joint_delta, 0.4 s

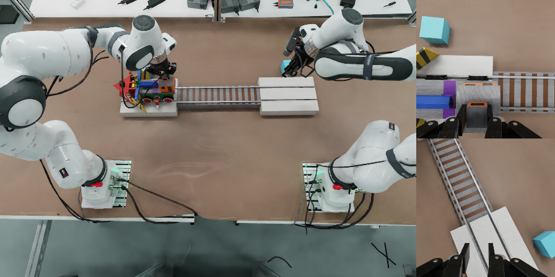R joints 66 -28 -42 -150 -11 143 -33, 408 -300 262, 12 28 -95, 91 -41 0, 29. L joints -57 -5 22 -138 8 138 -45, 418 237 219, 13 0 -99, 3 -100 0, 29. Camera -248 14 1157, 36 2 -93, 1 -100 -2

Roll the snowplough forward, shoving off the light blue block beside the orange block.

R499499502498500504500499 L494501504502499496500499
